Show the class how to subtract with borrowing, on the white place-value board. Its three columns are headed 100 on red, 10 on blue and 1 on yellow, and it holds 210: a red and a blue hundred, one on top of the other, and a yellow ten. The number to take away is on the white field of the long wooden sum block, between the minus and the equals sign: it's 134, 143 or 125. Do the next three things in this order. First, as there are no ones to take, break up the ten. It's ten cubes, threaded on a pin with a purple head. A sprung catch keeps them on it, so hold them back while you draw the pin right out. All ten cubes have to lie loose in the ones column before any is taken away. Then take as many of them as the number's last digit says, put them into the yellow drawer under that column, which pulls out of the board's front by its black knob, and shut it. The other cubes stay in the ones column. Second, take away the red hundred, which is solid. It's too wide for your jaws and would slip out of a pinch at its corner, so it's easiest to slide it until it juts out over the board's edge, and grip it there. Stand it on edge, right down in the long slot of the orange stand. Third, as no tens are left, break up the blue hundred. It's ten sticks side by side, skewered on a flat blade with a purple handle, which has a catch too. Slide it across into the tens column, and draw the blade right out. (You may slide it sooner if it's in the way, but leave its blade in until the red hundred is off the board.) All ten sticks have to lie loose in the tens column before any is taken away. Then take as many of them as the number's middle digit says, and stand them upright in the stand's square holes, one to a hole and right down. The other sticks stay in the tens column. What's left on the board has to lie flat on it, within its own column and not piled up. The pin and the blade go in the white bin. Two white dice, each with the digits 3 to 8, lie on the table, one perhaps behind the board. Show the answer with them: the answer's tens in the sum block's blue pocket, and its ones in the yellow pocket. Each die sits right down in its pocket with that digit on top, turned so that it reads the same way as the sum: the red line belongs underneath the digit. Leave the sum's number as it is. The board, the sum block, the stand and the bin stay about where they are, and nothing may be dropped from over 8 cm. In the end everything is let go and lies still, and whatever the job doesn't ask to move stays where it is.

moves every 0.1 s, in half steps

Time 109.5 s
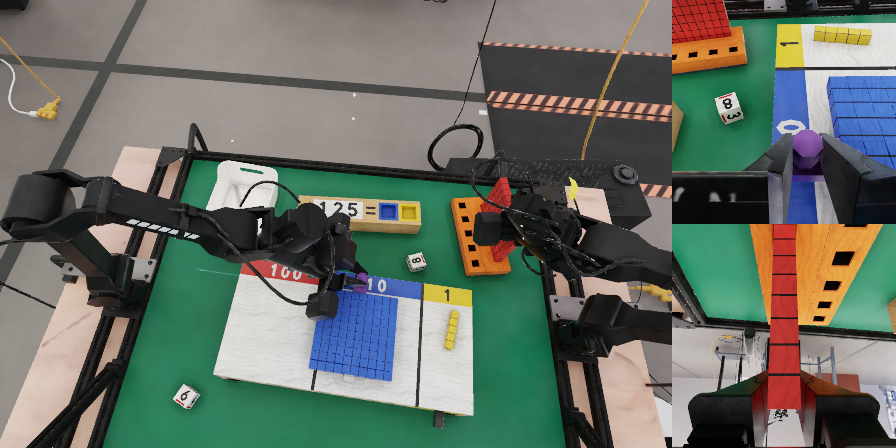C564 R590680343496568574400500494014 L519676304582557489487500401015

L572518482
L544514488
L520504494
L504500498
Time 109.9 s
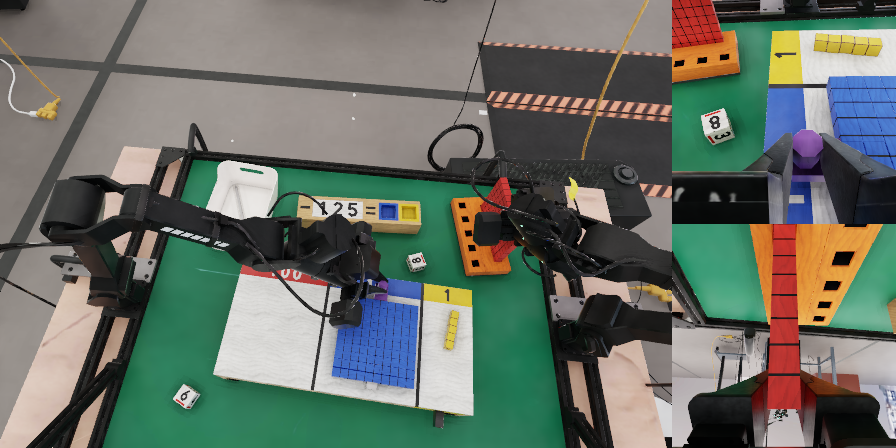C564 R590680343496568574400500494014 L526679302581557489487500401015

L500500500
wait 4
L500506500
L502516499
L502520499
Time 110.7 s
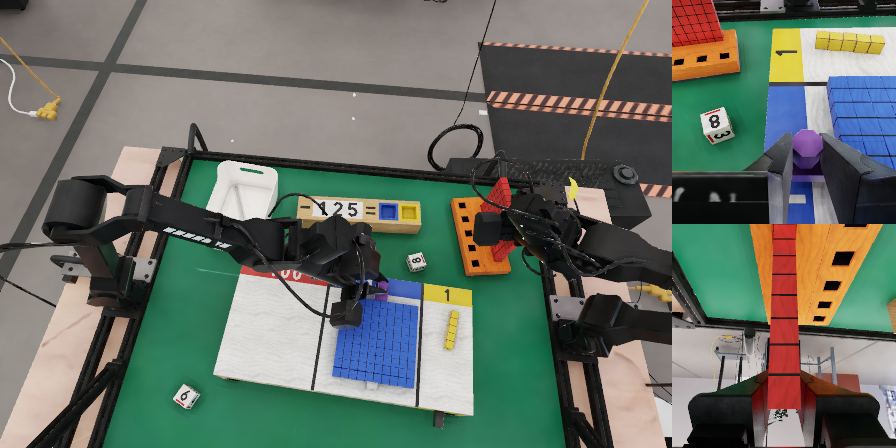C564 R590680343496568574400500494014 L526680302582557489487500401015

L500512500
hold
hold
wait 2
R500500500500500500514
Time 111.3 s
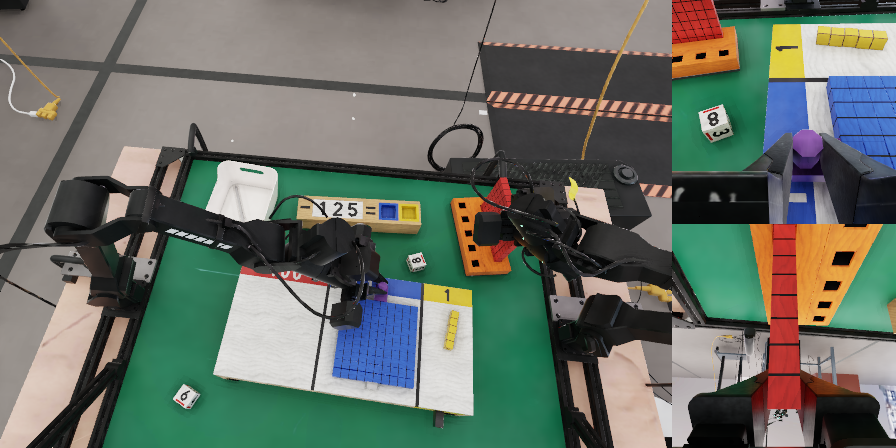C564 R590680343496568574400501494014 L526681302582557489487500401015

R500500500500500500510
R500500500500500500508
hold
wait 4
R501474488
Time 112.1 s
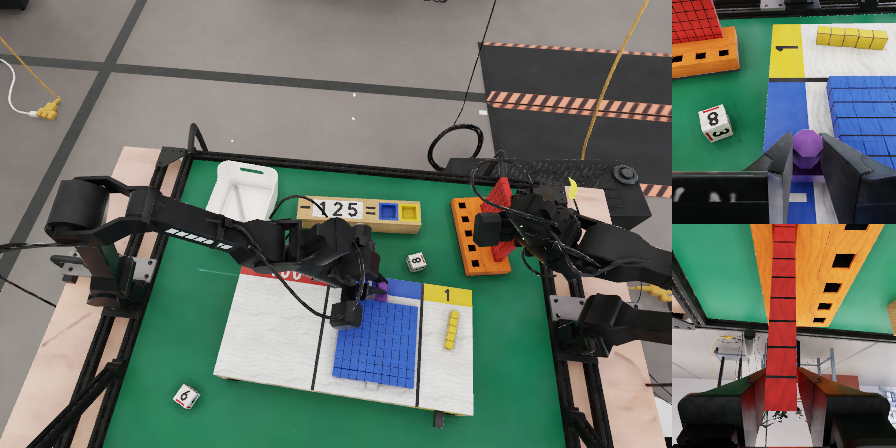C564 R590680343496568573400501494023 L526681302582557489487500401015

R501450477
R501438484
R503444494
R500466500
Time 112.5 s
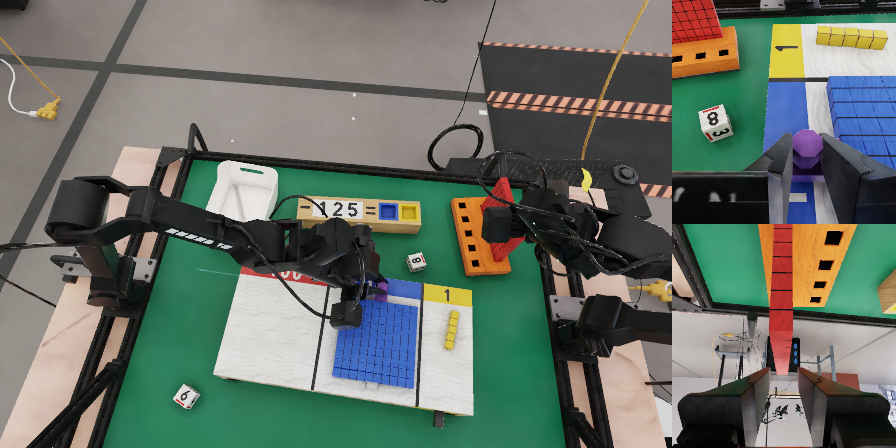C564 R590670340496568573400500494023 L526681302582557489487500401015

R500488500
hold
hold
hold
R483500498501494502500
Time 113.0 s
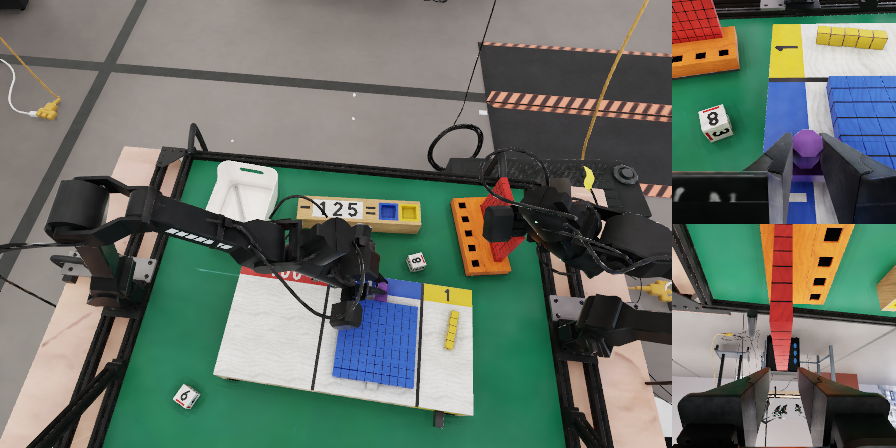C564 R589668340495568573400501493023 L526681302582557489487500401015

R438500490501476502500
R378504474500452500500
R327506447500434500500
R299510412501422502500
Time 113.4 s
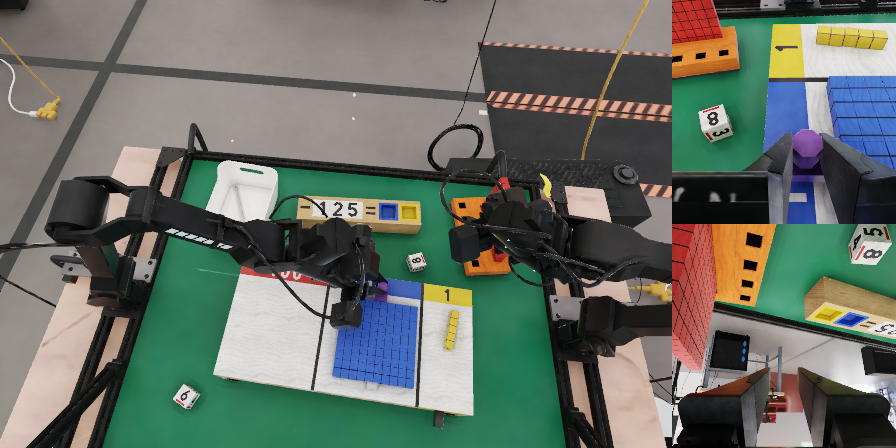C564 R564669332470568567408500460023 L526681302582557489487500401015

R296516375504416503500
R312520346504414503500
R344522338504422503500
R389520360504440503500
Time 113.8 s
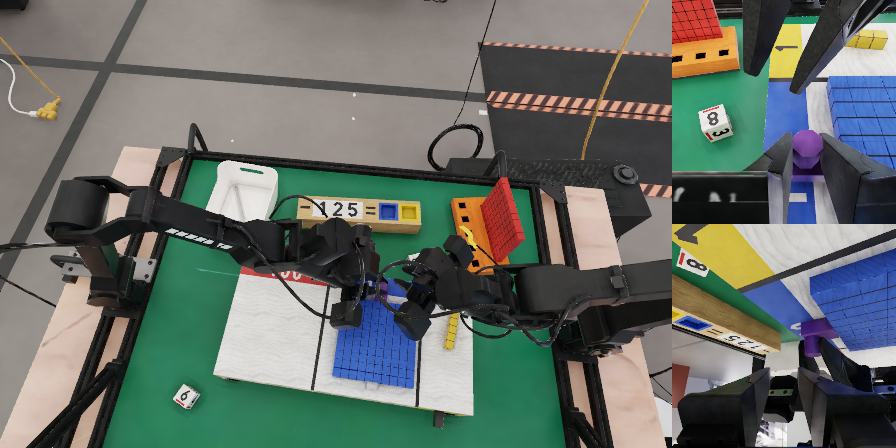C564 R529674303438566542444500417023 L526681302582557489487500401015

R437514407504464503500
R478506462501486502500
R496502493
hold
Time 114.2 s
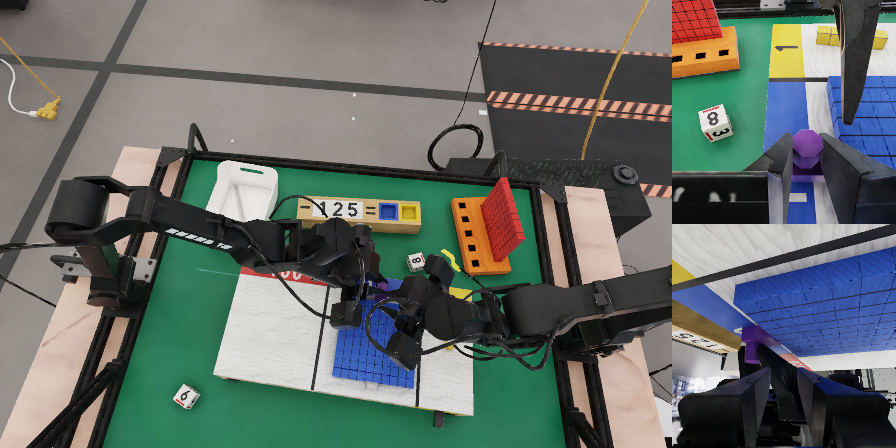C564 R524675295433565536453500412023 L526681302582557489487500401015

hold
hold
hold
R500500500500500500477
R500500500500500500477
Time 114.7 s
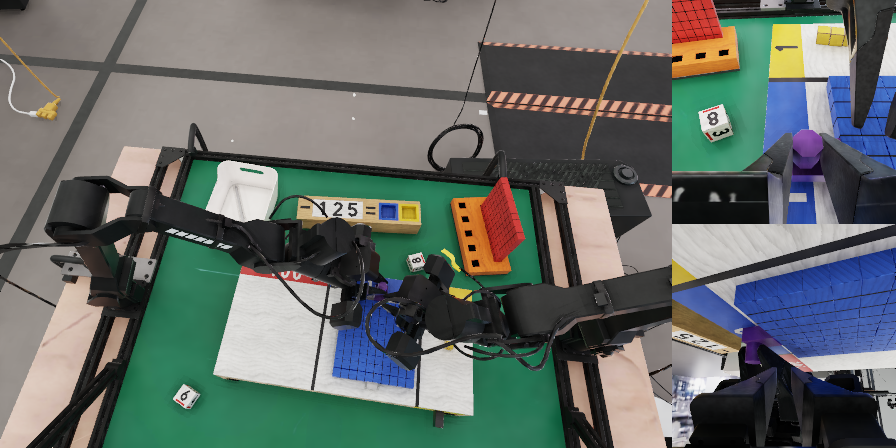C564 R524675295433565536453500412006 L526681302582557489487500401015

R500500500500500500488
hold
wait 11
R498508501
R498516501
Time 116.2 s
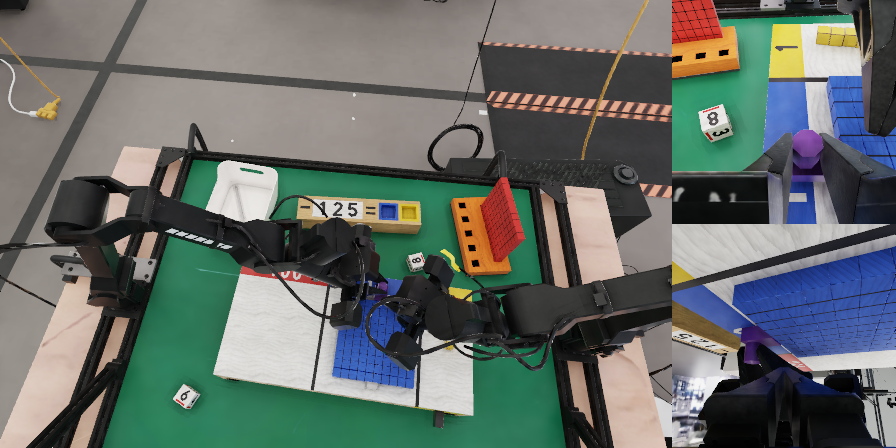C564 R524676295432564536453500412000 L526681302582557489487500401015

R498520501
R500514500
R500512500
R500514500
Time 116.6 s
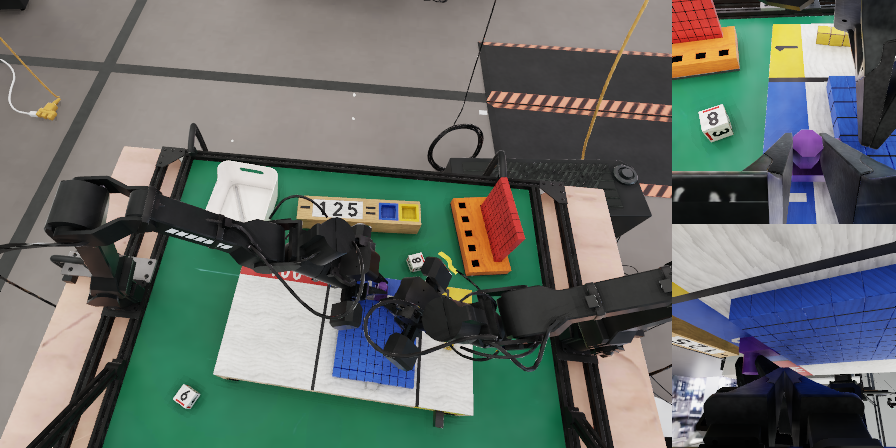C564 R523678295432564536453499412000 L526681302582557489487500401015

R500516500
R500514500
R500512500
R501510502
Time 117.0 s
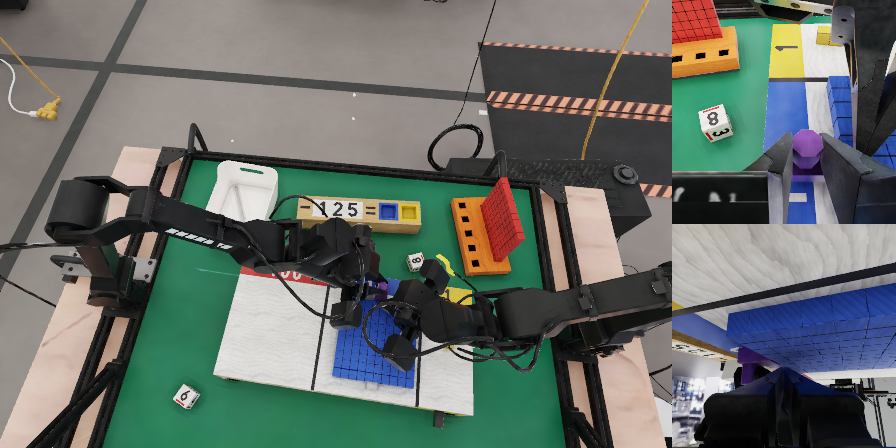C564 R523681295432564536453499412000 L526681302582557489487500401015

R503512501
R502512499
R502512499
R500510500
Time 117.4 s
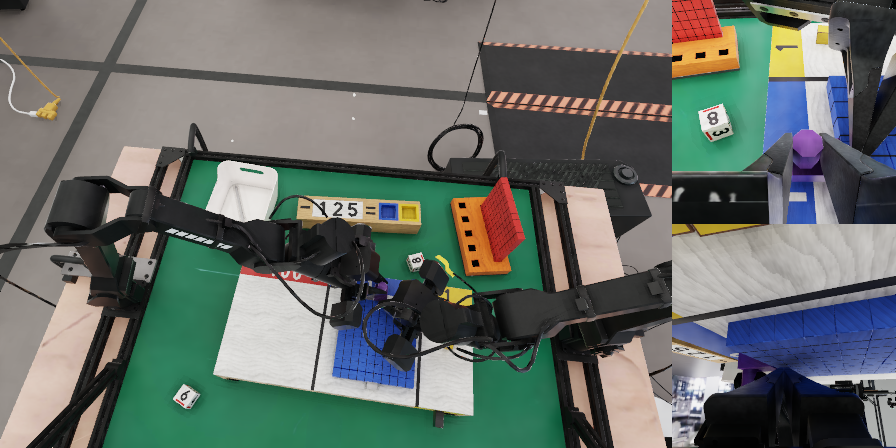C564 R523682295432564536453499412000 L526681302582557489487500401015

R500510500
R502514499
R504512498
R504514500
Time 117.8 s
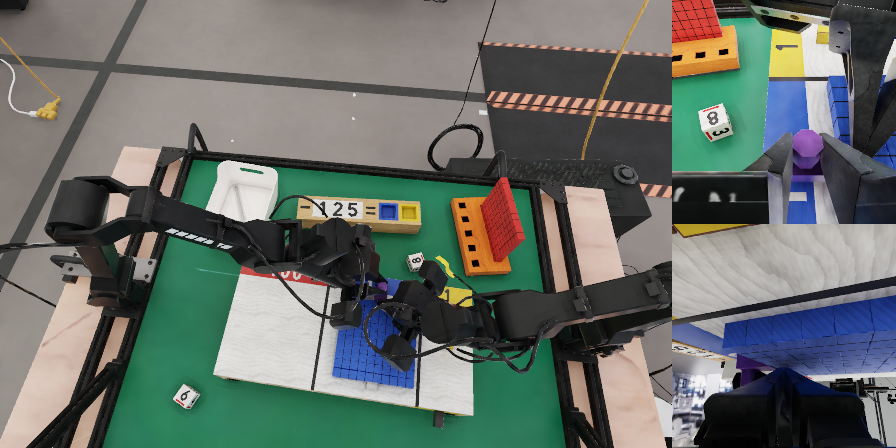C564 R523682295431563536453499412000 L526681302581557489487500401015

R504516500
R504518500
R506520499
R506520499
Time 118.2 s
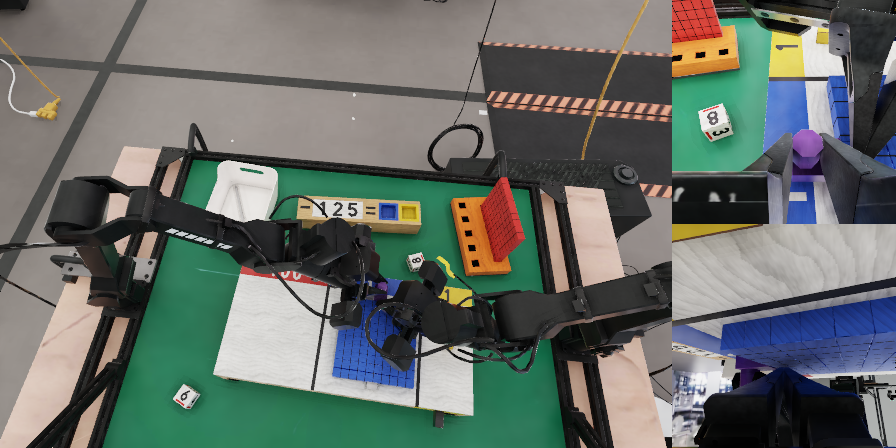C564 R522682295430561537453498412000 L526681302581557489487500401016

R506518499
R506516499499498494500
R507516501499500494500
R504516500
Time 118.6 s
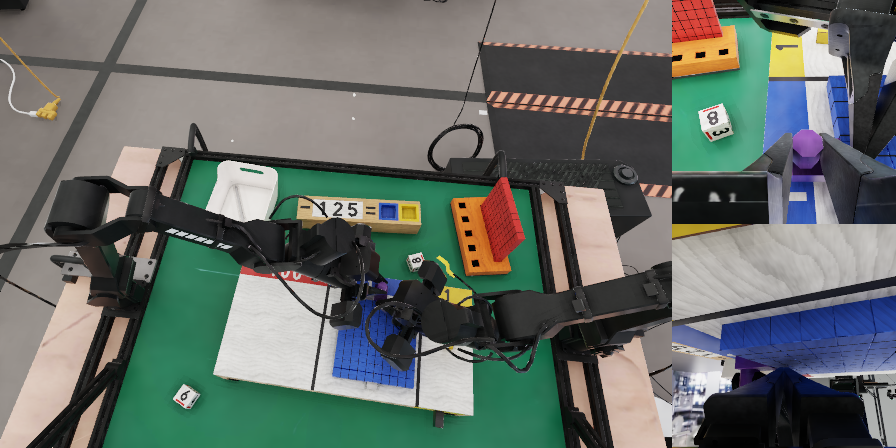C564 R522682295430561536453498412000 L526681302581557489487500401016

R505516497
R506514499
R506514499
R506516499
R506516499
R506516499
R506516499 L500500504
R504514500 L503502510
R506516499 L502504512
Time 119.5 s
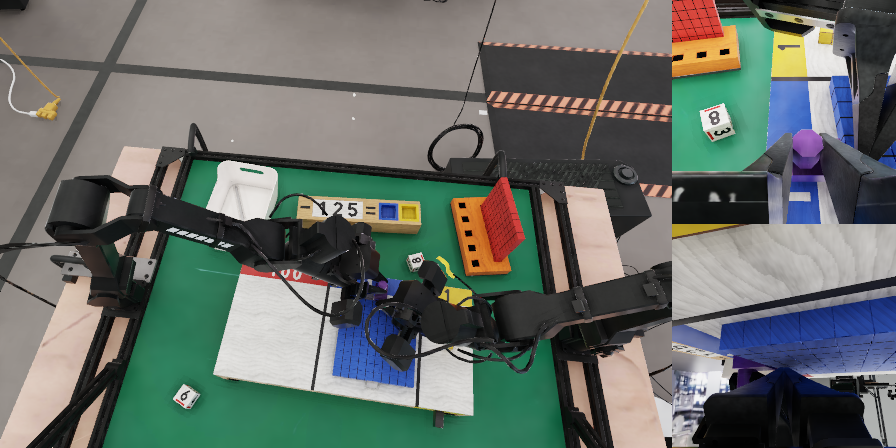C564 R522682295430561537452498412000 L526681303582557489487499401016

R506516499 L502500512
R506516499 L502500521
R506516499 L503500528
R506516499 L504500529
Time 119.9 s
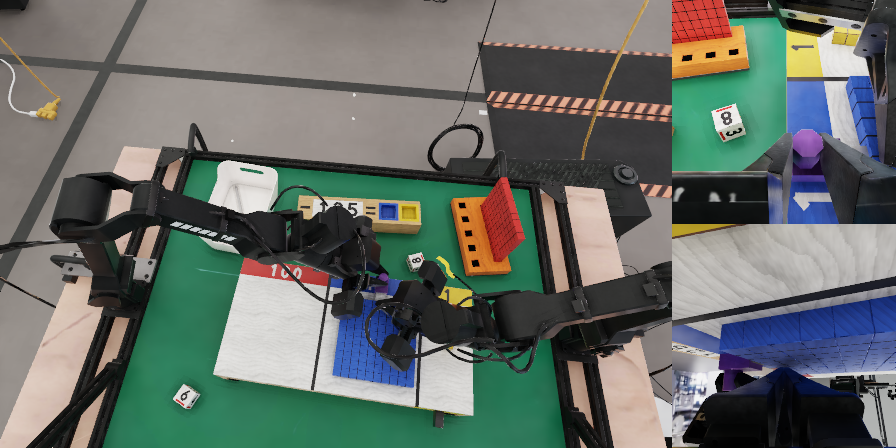C564 R522682295430561537452498412000 L527681307582557489487499401015

R506514499 L504500525
R506514499 L503500528
R506516499 L504502529
R506516499 L503502532
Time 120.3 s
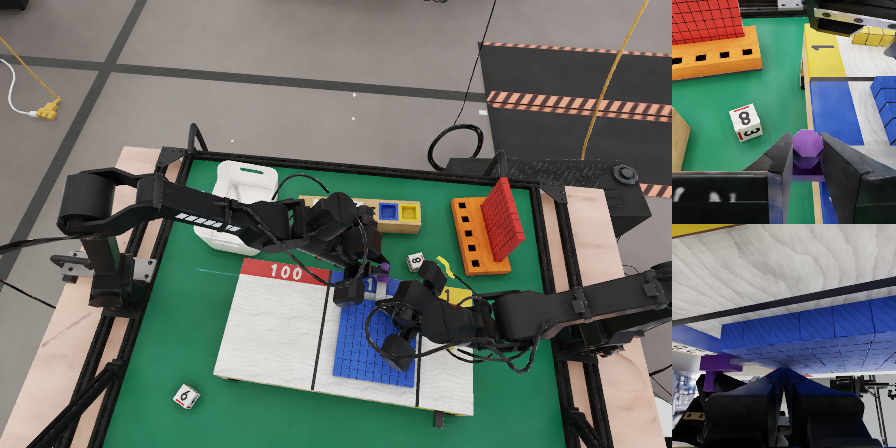C564 R522682295430561537452498412000 L528681313582557489487499401015

R507516501 L504500525
R506514499 L503500528
R506516499 L503500528
R505516497 L503500532
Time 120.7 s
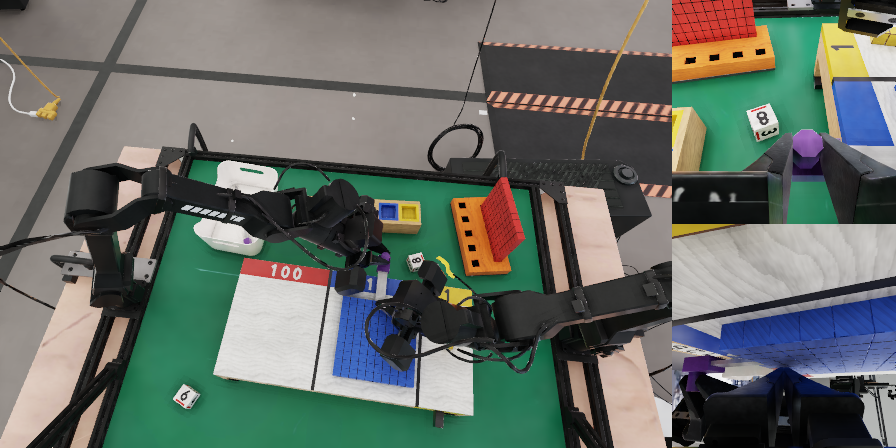C564 R522682295430561537452498412000 L529681318582557489487498401015

R506516499 L505500527502500499490
R506516499 L504500525
R506516499 L504500529
R506516499 L503504530
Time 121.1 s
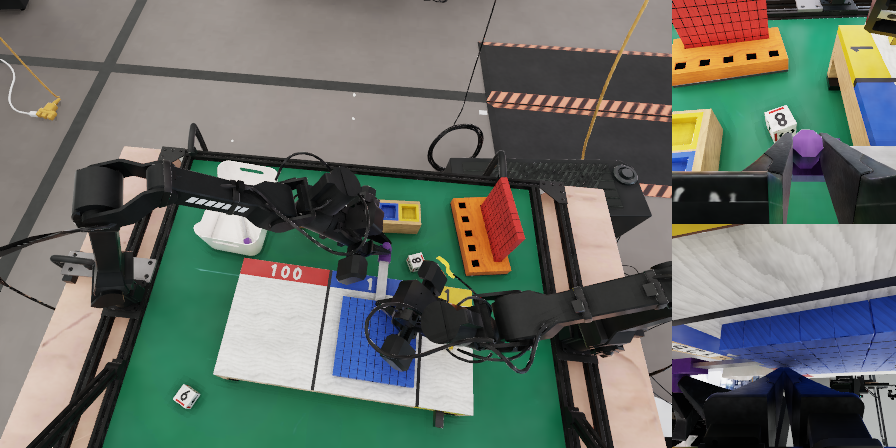C564 R522682295430561537452498412000 L529681323582556489487499401015

R506516499 L503500528
R506514499 L504502525
R507516501 L505500527
R506516499 L505502531
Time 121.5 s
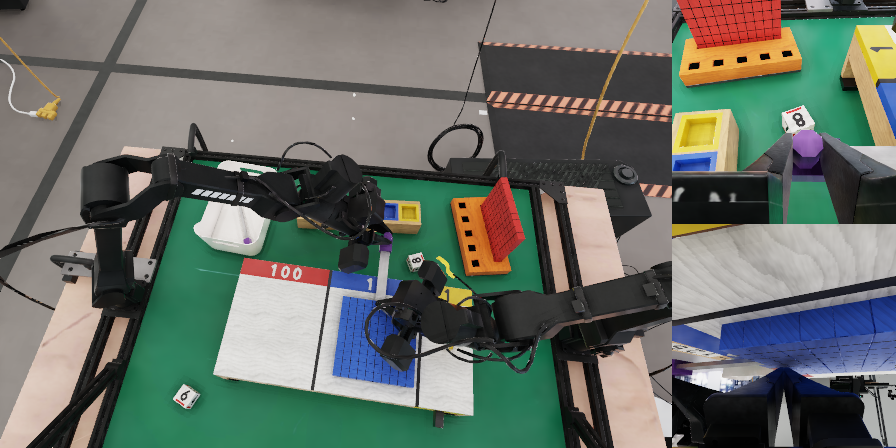C564 R522682295430561537452498412000 L530681329582556489487499401015

R506516499 L502500526
R506518499 L502502526
R506518499 L503502528503500501490
R506516499 L503502532
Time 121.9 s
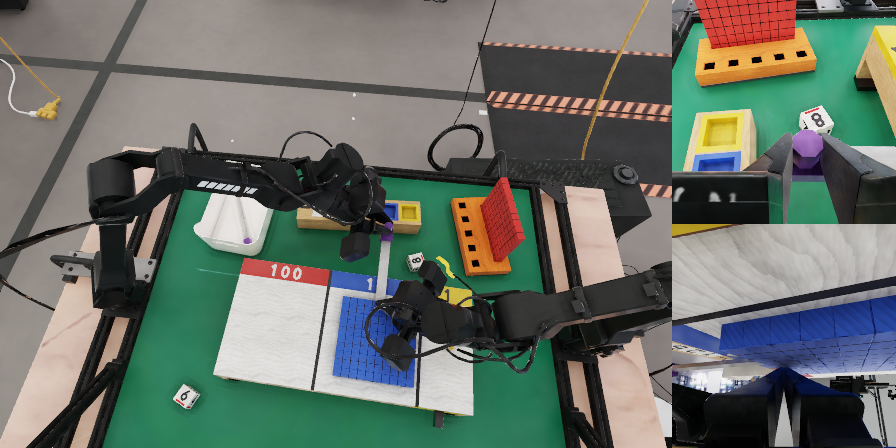C564 R522682295430561537452498412000 L531681334582556489487499401015

R506514499 L504498525
R506512499 L504502525
R506516499 L503504528
R506516499 L504502529
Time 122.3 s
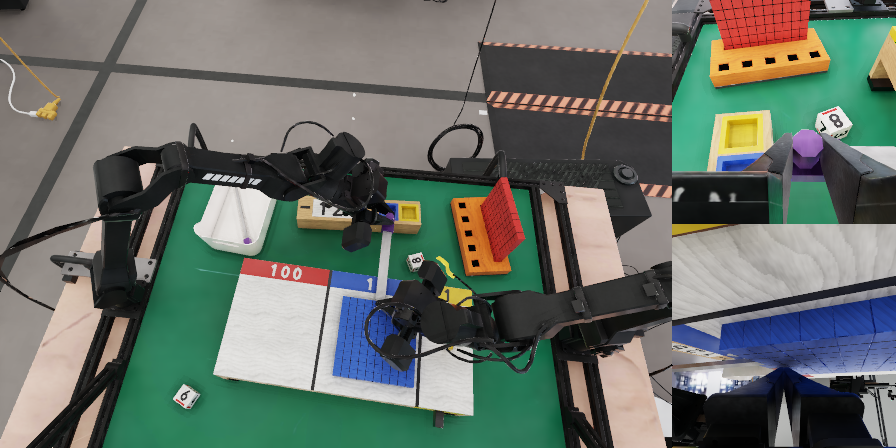C564 R522682295430561537452498412000 L532681340582556489487500401015

R506516499 L502504526
R506516499 L501482511
R506516499 L500462500
R506516499 L465448512508502511490
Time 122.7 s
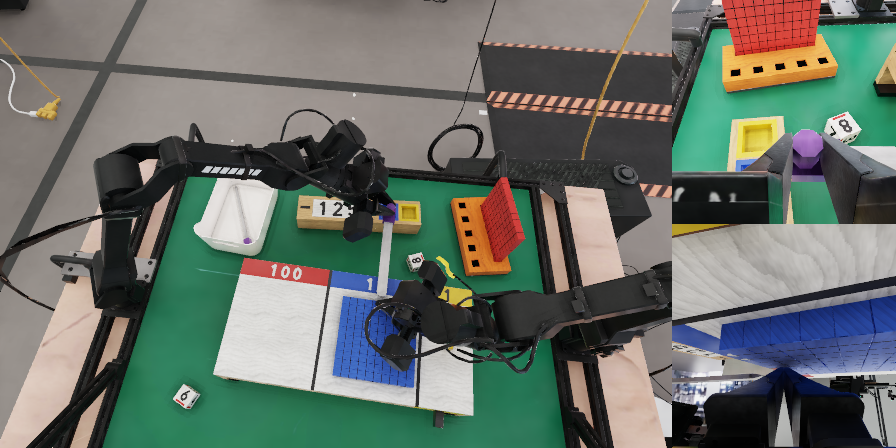C564 R522682295430561537452498412000 L531676342581557489487500401015

R506516499 L430442526519502524490
R506518499 L413440533525502530490
R506516499 L414440534526504527490
R508516498 L412442531524504528490
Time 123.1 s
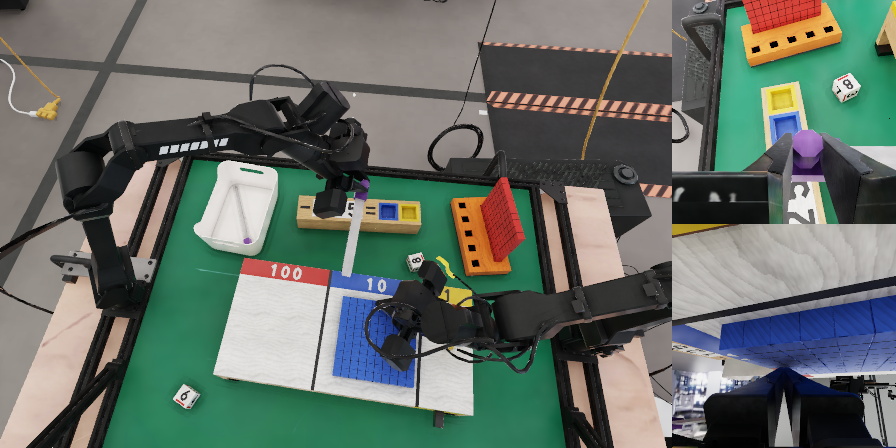C564 R522682295430561537452498412000 L515663349570572497483513402015

R506516499 L413440533524504528490
R506516499 L413438533524504528490
R506516499 L411440533524504528490
R506516499 L411440533527504529490
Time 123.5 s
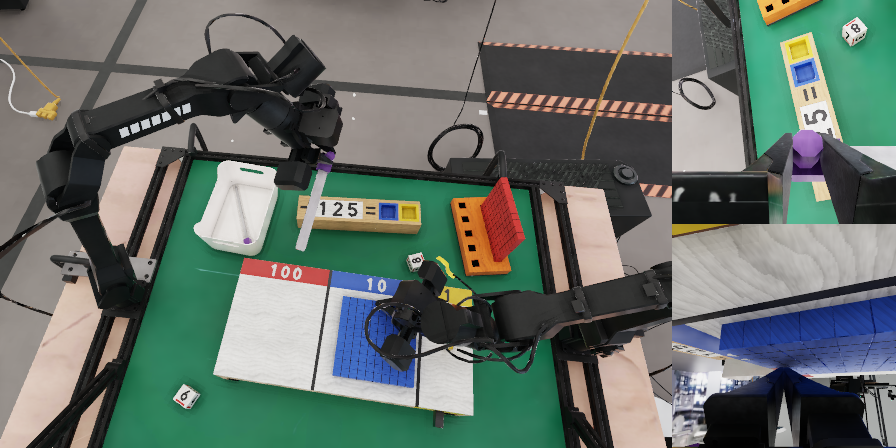C564 R522682295430561537452498412000 L498650355555583508476525406015

R506514499 L412438535527502529490
R506516499 L447462519516502517490
R506516499 L482488505504502507490
R506518499502498495500 L502506499
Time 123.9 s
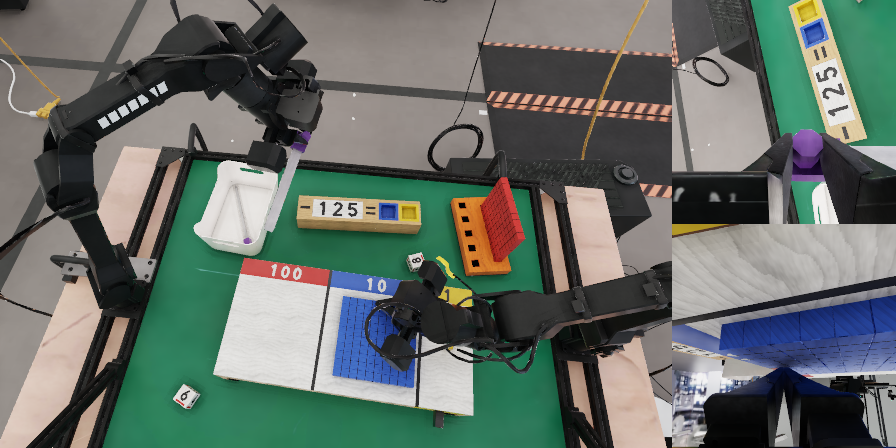C564 R522682295430561537452498412000 L489643359547587515471531409015

R506516499
R506516499
R506518499499500494500
R506518499499500494500
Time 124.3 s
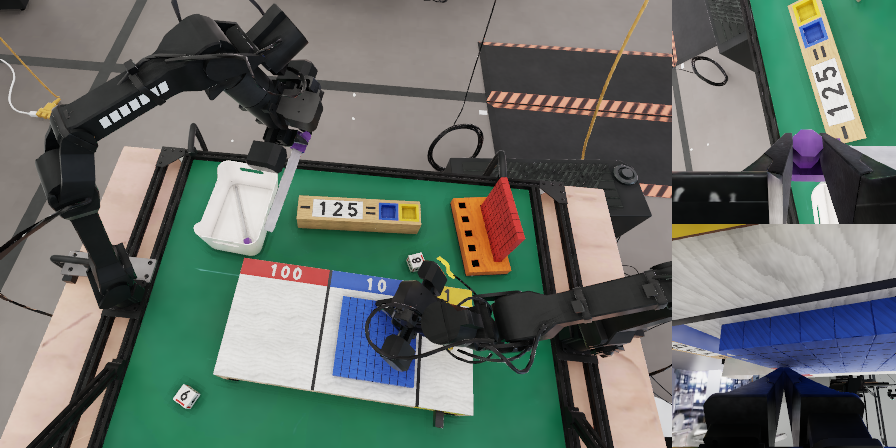C564 R522682295430561537452499412000 L489643359547587514471530409015

R506514499
R508516498
R506514499
R506516499
R506516499
R506516499
R506518499
R506516499
R506516499
R506514499
R512476496
R515436494
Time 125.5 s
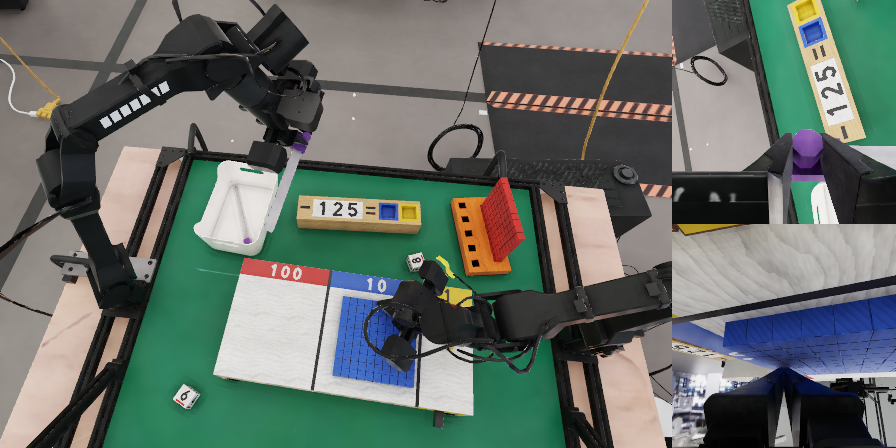C564 R524680295432564536453500412000 L489643359546587514471530409015

R512450496
R503478501
hold
hold
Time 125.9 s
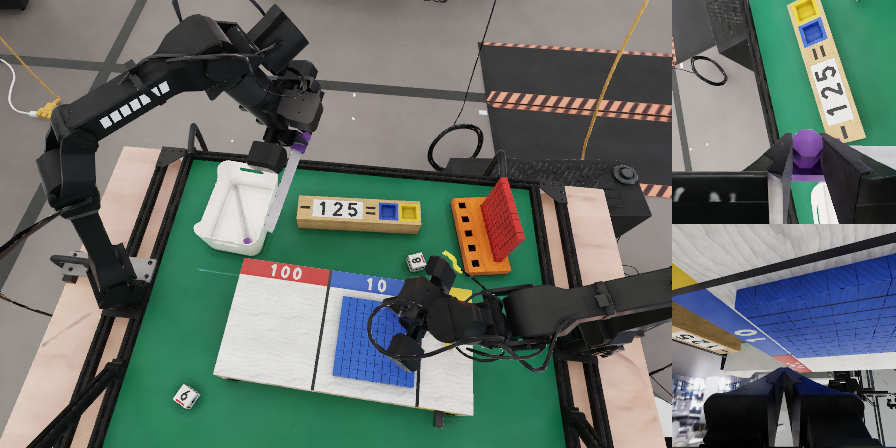C564 R525675294433565536453500412000 L489643359546587514471530409015

L496510505501500502490
L482536517506502511490
L462570531509508522490
L442596540512512532490
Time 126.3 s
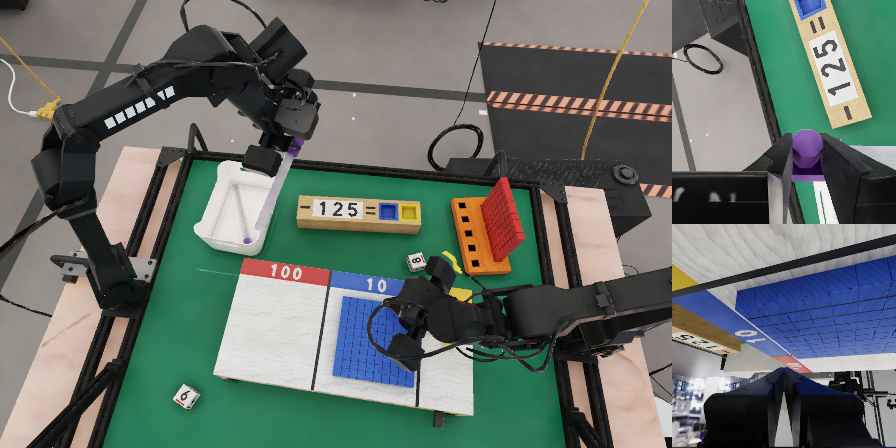C564 R525676294433565536453500412000 L486650362541590516467531411015

L426610539513514536490
L417612535511516537490
L419602523506516533490
L430580512503514528490
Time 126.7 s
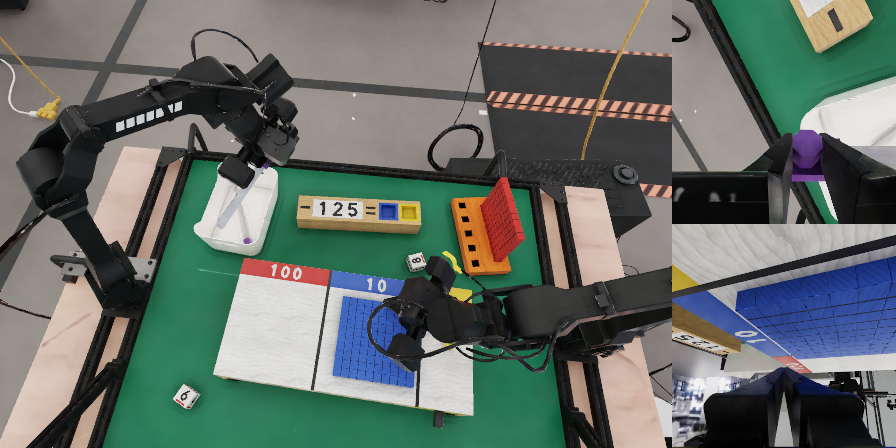C564 R525676294433565536453500412000 L468673368518597518448525418015

L454550506502510517490
L480520501501504506490
L496506500
hold
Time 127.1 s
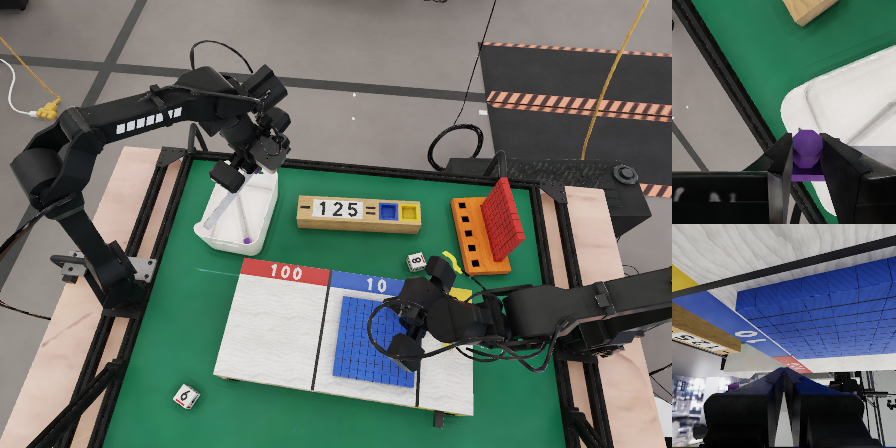C564 R525676294433565536453500412000 L464677369514597518444523420015

hold
hold
L504522503
L505574504
L505612502
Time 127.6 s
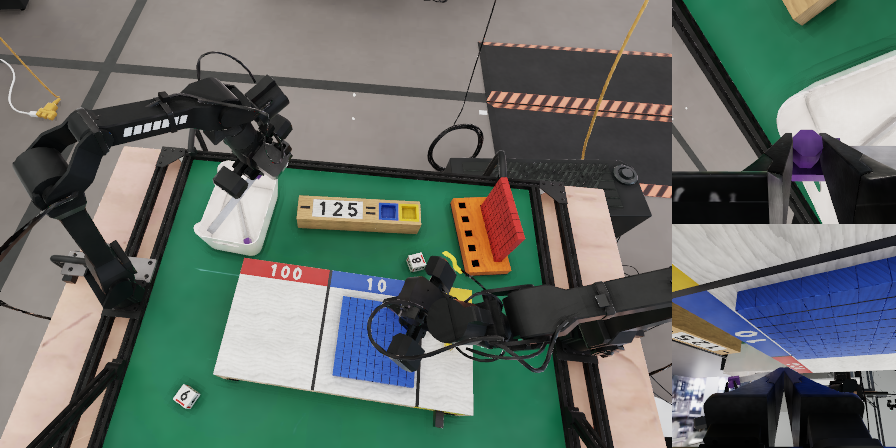C564 R525676294433565536453500412000 L464686369514597518444523420015

L499600498
L499546498
L500508500
L500500500
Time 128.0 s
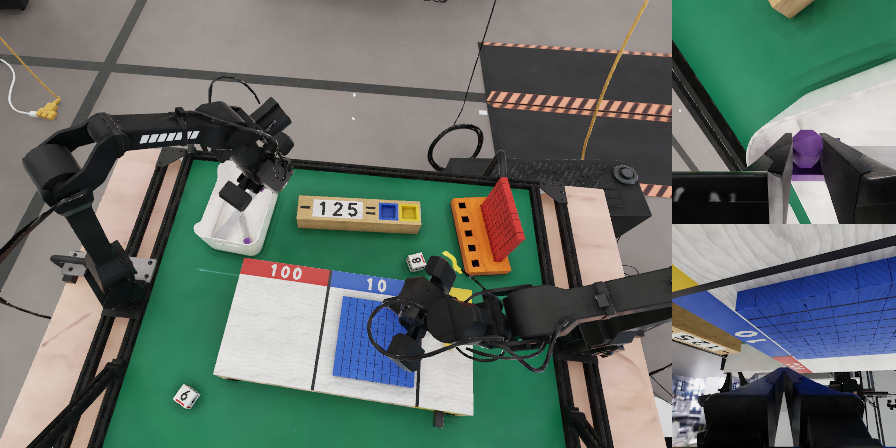C564 R525676294433565536453500412000 L464695369514597518444523420015

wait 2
L500500500501500502514
L500500500501500502511
L500500500501500502509
hold
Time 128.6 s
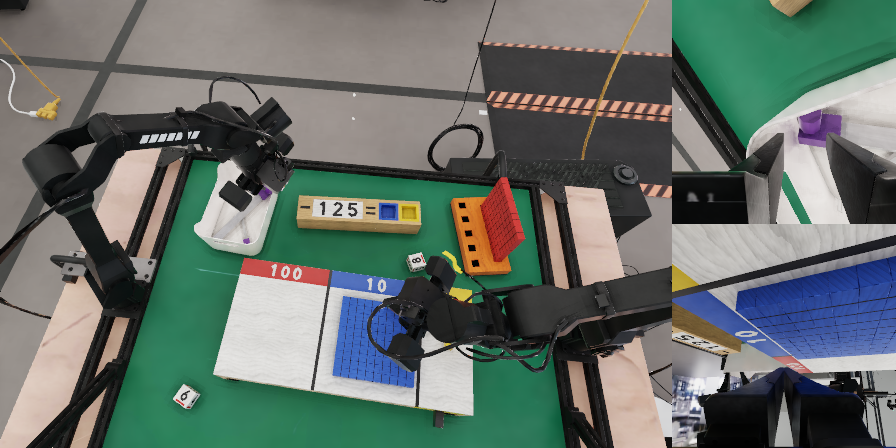C564 R525676294433565536453500412000 L464695369513597518444523420025

hold
hold
hold
hold
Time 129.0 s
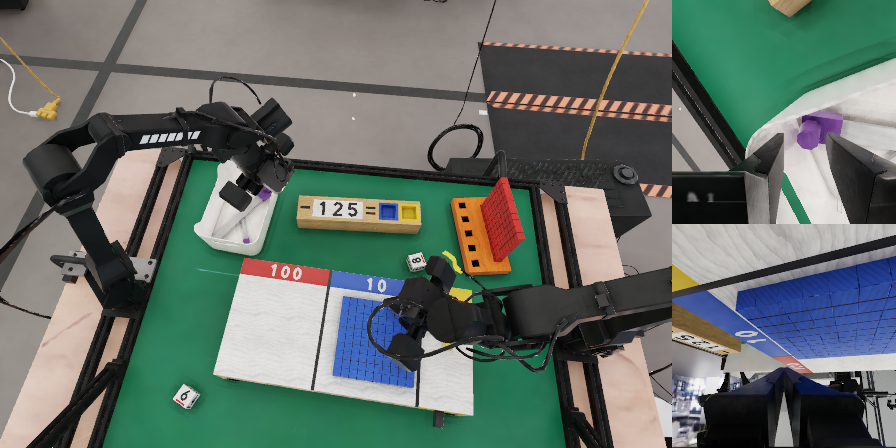C564 R525676294433565536453500412000 L464695369513597518444523420025

L500484500
L500468500
L499448498
L499438498
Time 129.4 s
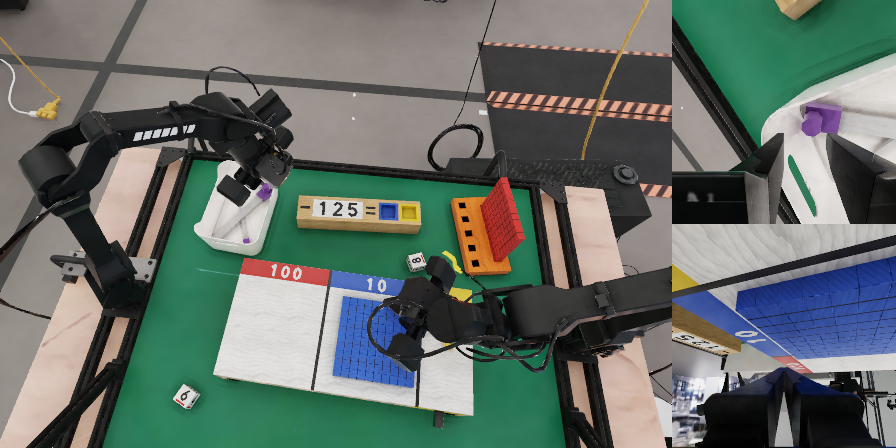C564 R525676294433565536453500412000 L464690369513597518444522420025

L497432499
L499430498
L498456501
L500484500
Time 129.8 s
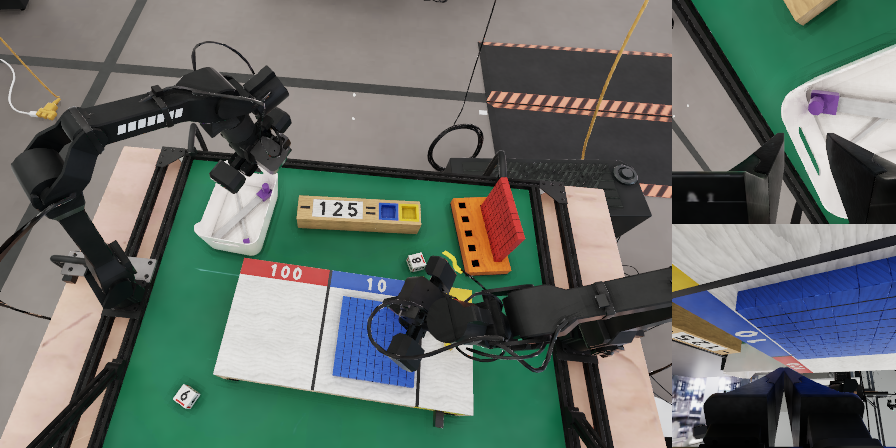C564 R525676294433565536453500412000 L464677369513597518444523420025

hold
hold
L508500498497498495500
L534496491493496483500
L568486482488492468500
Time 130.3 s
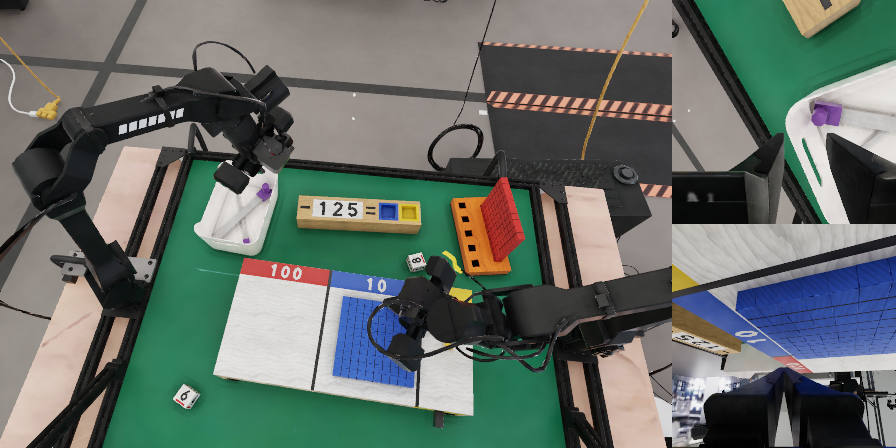C564 R525676294433565536453500412000 L466677368517597517446523419025

L595474470482488453500
L614462460473488444500
L623450446465492439500
L622434435458498438500
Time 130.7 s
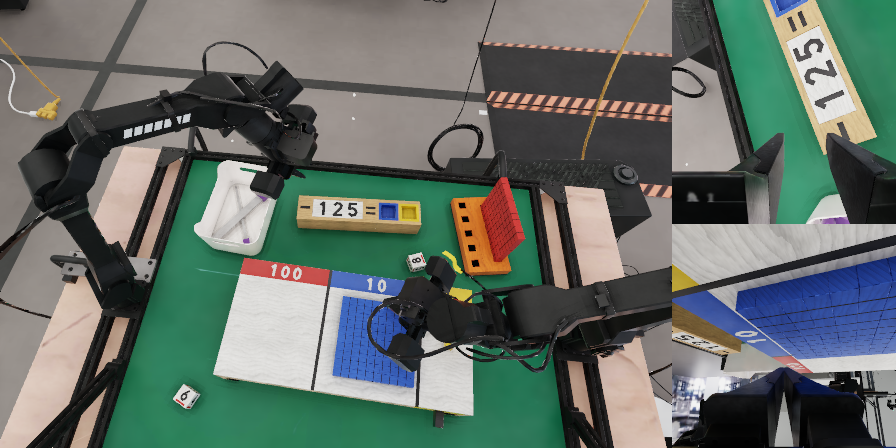C564 R525676294433565536453500412000 L491669359554584502465524410025

L613422427456504442500
L597418422453508450500
L576420426457512457500
L555430432462516466500
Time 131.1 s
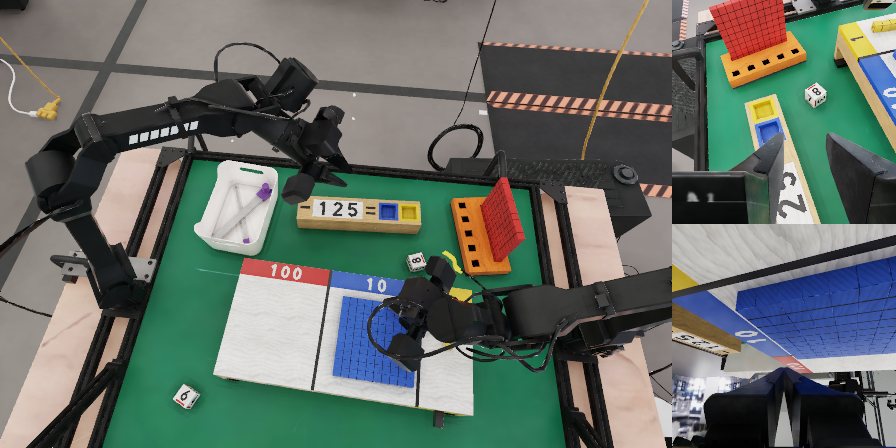C564 R525676294433565536453500412000 L509654345578559477467507406025

L535444447469514476500
L519466467482510487500
L507486487493504495500
L501496497
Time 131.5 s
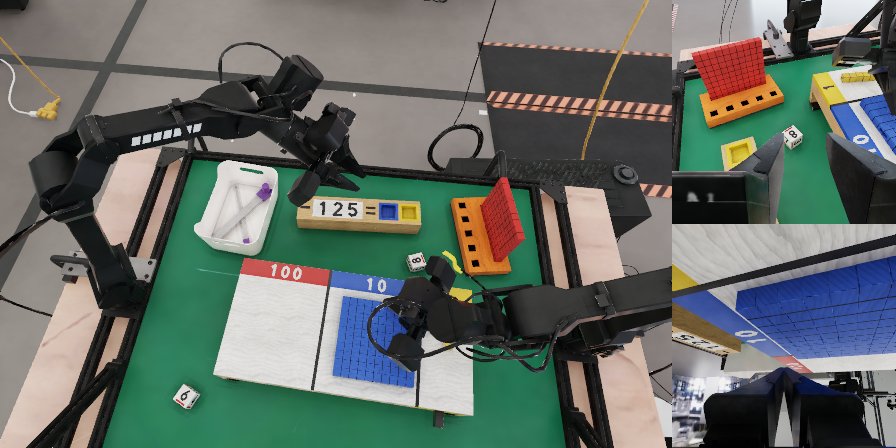C564 R525676294433565536453500412000 L513648339581548467463499407025

hold
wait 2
R535474488499486494523
R570450479496472488523
R552460486498478492517
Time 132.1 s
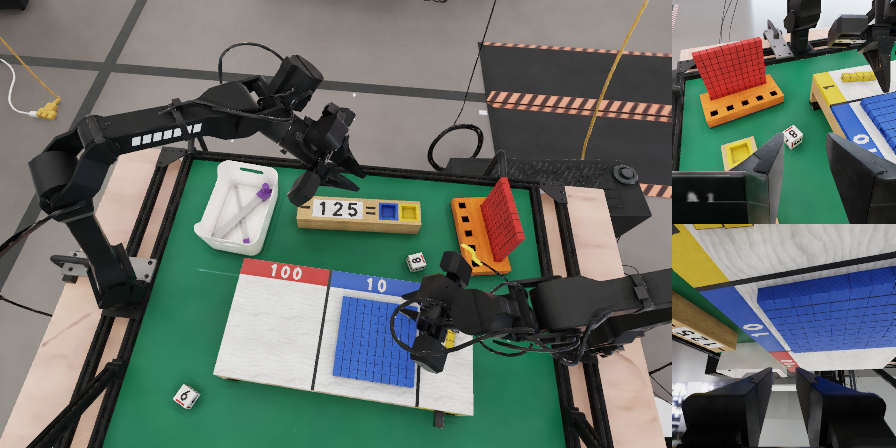C564 R533670292433568528463501407021 L513649339581548467463499407025

R520492496500492496500
hold
hold
R505508497500496500500
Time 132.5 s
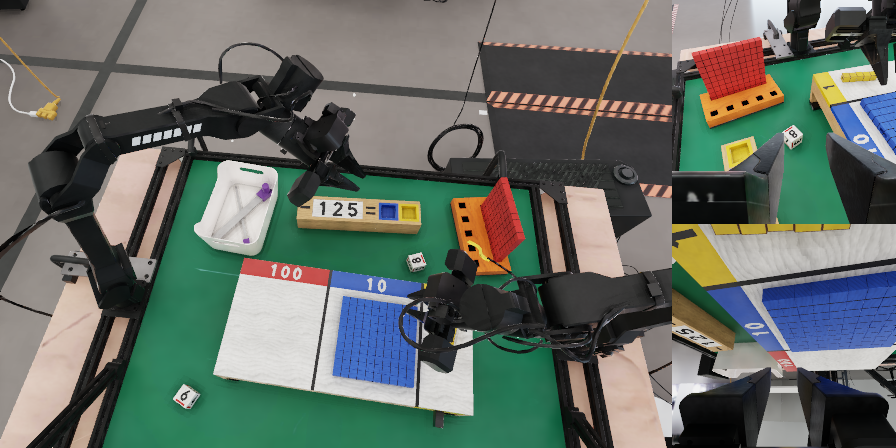C564 R534669292432568526464501407022 L513649339581548467463499407025

R520534494500486496500
R535560488498474492500
R544574486498468492500
R545568483497470495500
